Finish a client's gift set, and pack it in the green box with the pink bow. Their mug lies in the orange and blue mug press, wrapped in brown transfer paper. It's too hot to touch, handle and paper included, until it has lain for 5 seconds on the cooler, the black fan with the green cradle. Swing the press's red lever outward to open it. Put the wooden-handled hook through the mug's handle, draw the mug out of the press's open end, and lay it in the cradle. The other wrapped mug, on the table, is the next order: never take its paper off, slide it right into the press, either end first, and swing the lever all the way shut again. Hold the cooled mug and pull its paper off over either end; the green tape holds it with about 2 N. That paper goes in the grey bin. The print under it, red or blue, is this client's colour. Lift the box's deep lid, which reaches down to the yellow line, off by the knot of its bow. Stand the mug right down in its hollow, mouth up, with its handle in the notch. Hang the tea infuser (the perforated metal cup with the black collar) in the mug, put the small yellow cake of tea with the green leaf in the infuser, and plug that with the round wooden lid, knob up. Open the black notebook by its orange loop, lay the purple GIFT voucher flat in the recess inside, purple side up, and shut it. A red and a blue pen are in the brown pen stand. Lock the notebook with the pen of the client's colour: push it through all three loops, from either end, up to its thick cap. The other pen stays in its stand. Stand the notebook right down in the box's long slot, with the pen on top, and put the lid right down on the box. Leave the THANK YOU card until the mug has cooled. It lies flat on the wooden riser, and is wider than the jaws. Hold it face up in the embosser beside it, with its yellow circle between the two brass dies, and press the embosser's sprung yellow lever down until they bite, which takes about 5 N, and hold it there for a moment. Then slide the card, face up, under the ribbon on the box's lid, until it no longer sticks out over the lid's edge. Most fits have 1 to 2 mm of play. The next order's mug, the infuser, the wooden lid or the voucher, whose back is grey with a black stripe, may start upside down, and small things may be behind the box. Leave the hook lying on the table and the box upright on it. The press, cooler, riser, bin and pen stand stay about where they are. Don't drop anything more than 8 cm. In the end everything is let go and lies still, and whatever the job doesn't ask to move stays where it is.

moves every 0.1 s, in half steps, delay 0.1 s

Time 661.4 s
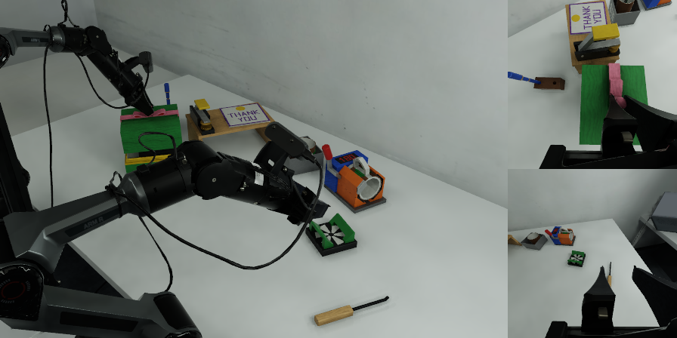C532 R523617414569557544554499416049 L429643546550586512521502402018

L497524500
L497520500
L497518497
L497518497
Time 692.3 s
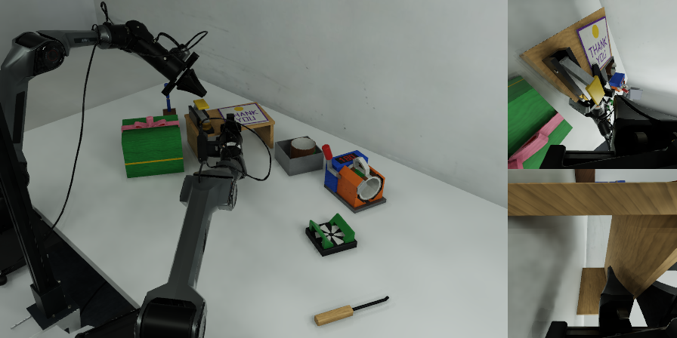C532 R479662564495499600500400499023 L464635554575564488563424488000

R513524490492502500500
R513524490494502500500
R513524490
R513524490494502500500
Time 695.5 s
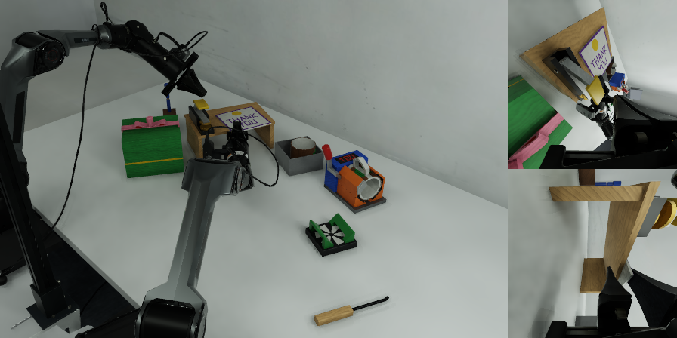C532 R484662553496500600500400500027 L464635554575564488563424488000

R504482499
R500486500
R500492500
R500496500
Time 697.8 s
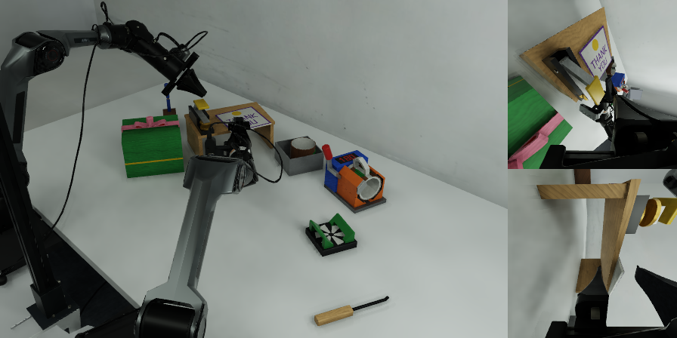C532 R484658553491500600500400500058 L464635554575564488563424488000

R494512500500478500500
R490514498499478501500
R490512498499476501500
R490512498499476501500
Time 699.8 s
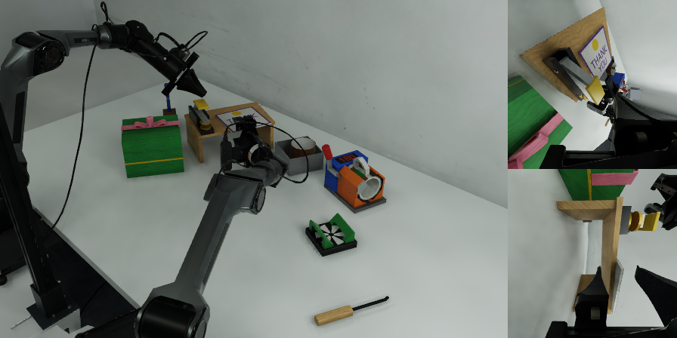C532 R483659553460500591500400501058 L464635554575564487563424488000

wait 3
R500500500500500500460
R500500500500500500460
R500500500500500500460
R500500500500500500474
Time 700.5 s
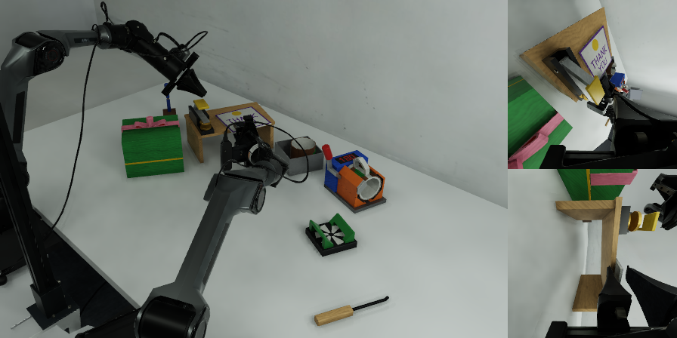C532 R483659553460500591500400501018 L464635554575564487563424488000

R500500500500500500490
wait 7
R500492497
R500486497
R503480492500502500497
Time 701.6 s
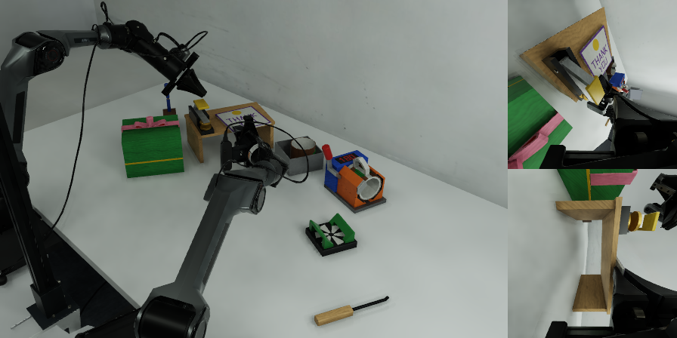C532 R483659553460500591501400501004 L464635554575564487563424488000

R503470486
R507470479501504499497
R512472472
R515476469504504499497
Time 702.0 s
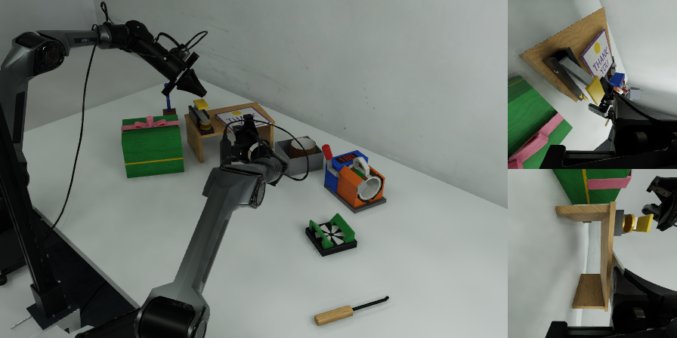C532 R483657550460502592500400503004 L464635554575564487563424488000

R515478466504504499497
R515480463504504499497
R515482461504504499497
R512484458506504500497
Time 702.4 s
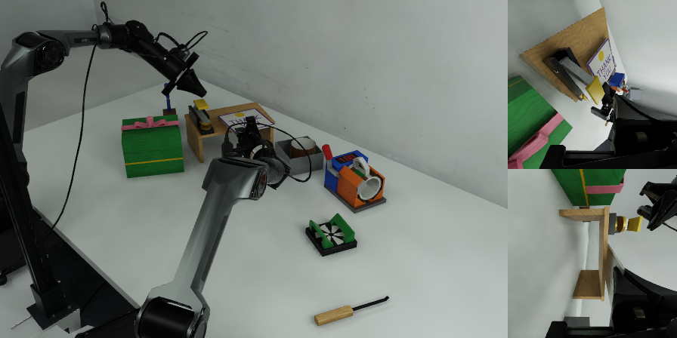C532 R485656545462502592500400503004 L464635554575564487563424488000

R510484456504504501497
R508486456503504500497
R506484455504504499497
R502486453504506499497
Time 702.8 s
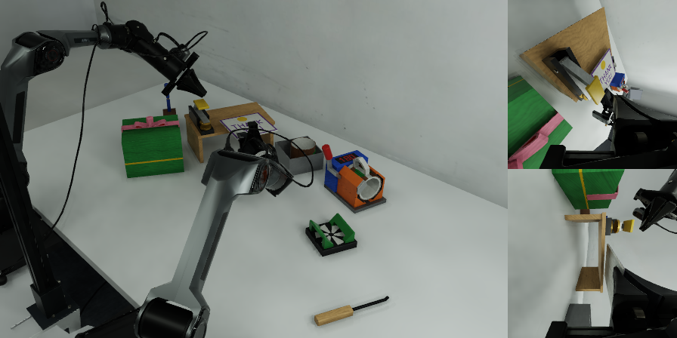C532 R487656538463502593500400503004 L464635554575564487563424488000

R501486452504506499497
R495486452504506499497
R491486453504504499497
R482488453506504500497
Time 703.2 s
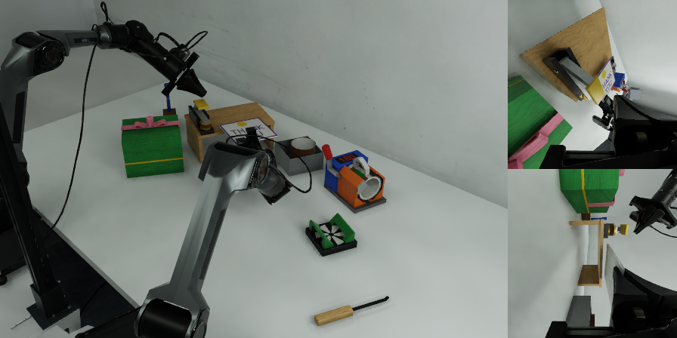C532 R486656530465503594500400503004 L464635554575564487563424488000

R475488454506504500497
R462490459504506499497
R450490463504506499497
R433490465
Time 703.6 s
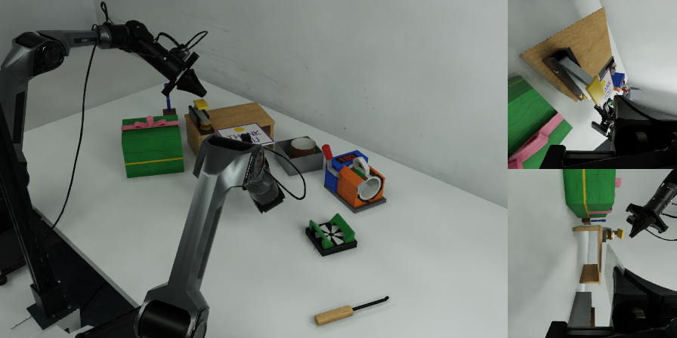C532 R483656523468502595501400502004 L464635554575564487563424488000

R425492467
R435492474
R445490481
R456490487
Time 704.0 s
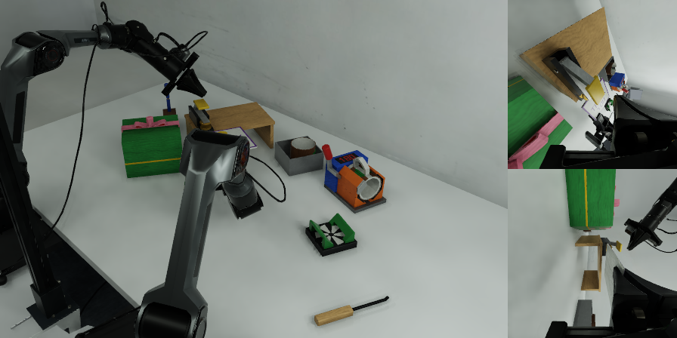C532 R472656518469502595500400502004 L464635554575564487563424488000

R461490488
R472490491
R485488493
R493488496
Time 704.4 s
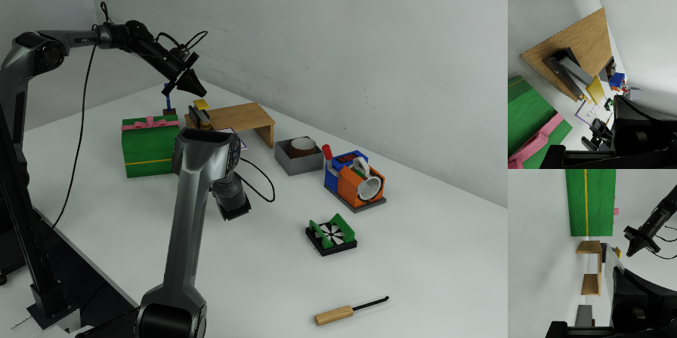C532 R467656517469502595500400502004 L464635554575564487563424488000

R496488496
R496490496
R496490496
R496492496
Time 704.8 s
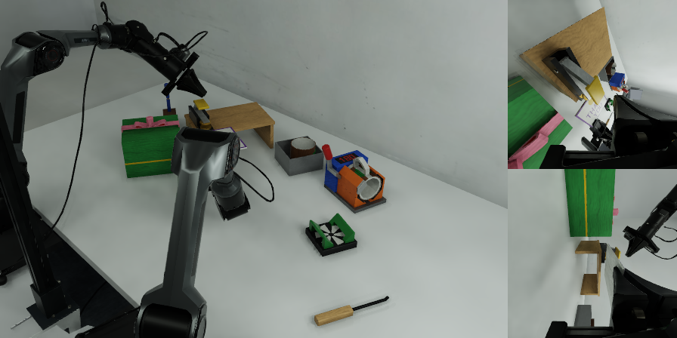C532 R467656517469501595500400501004 L464635554575564487563424488000

R496496499
hold
hold
hold
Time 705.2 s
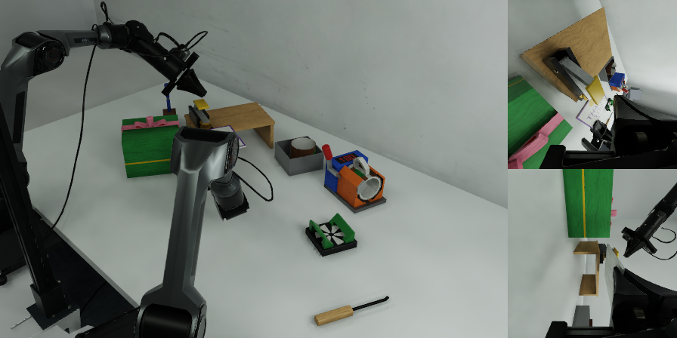C532 R466655516469500595500400500004 L464635554575564487563424488000

hold
R499500501
R499500504
R497500506
R497500508
R497500511
R498500513
R500502514
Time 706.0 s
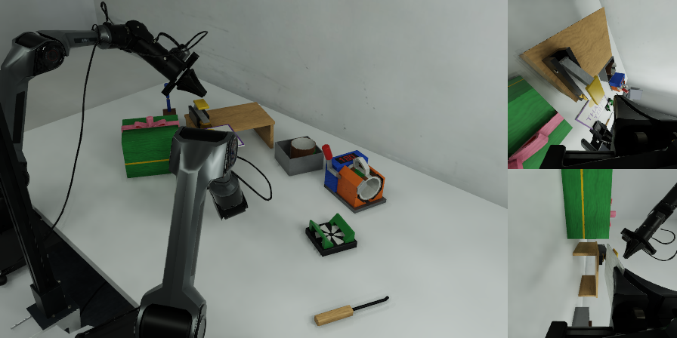C532 R465654517469500595500400500004 L464635554575564487563424488000

R500506514
R500510514
R498512513
R498514513
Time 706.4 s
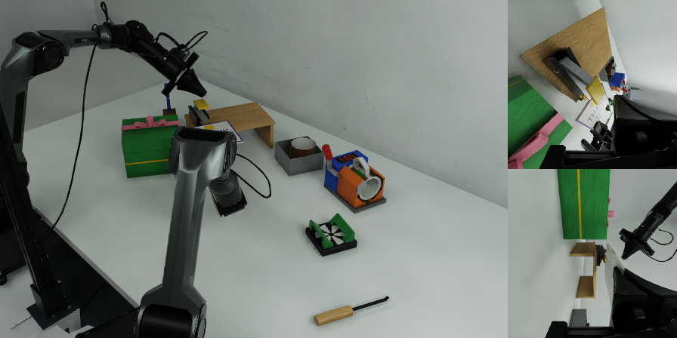C532 R464653518469498595499400498004 L464635554575564487563424489000

R500514514
R500514514
R500514514
R500514511
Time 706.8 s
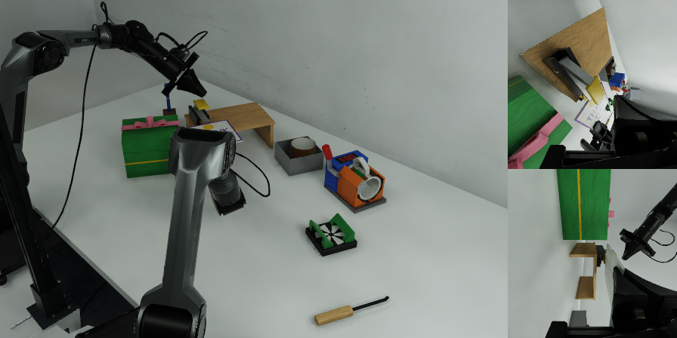C532 R464653519469499595499400498004 L464635554575564487563424489000

R500514511
R500512511
R500512511
R500514511
R501512510
R501510510
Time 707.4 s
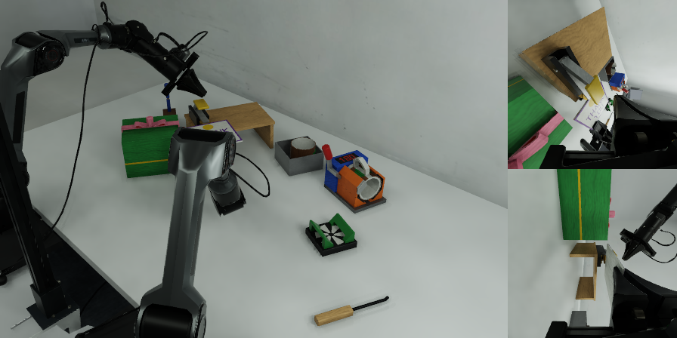C532 R464653519469499595499400498004 L464635554575564487563424489000

R503510509
R503510509
R501510507
R501510507
R501510507
R501508507
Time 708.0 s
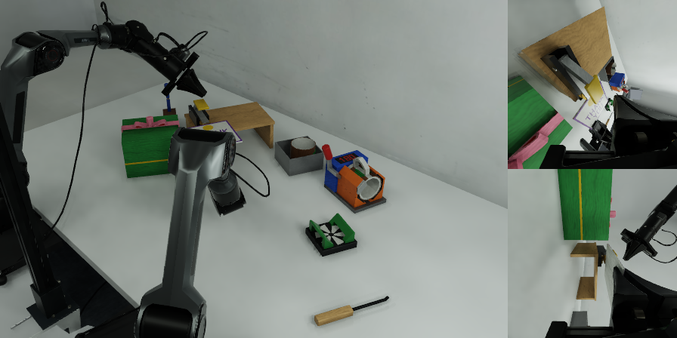C532 R464653520469499595499400499004 L464635554575564487563424489000

R503506506
R503506506
R503506506
R501506504
R503504503
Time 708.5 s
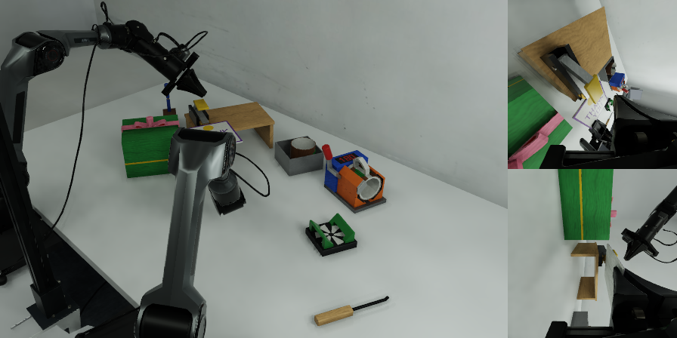C532 R464654520469500595499400499004 L464635554575564487563424489000

R501506501
R501504501
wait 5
R504500501
R510502502500504500497
R516502502
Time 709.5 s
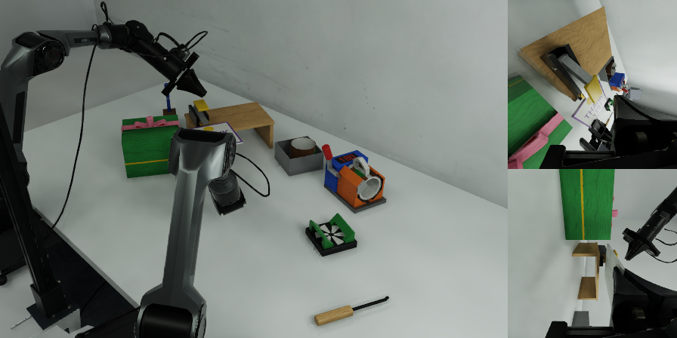C532 R464654520469500595500400500004 L464635554575564487563424489000

R518502502
R517502497500504500497
R517498495
R521498493
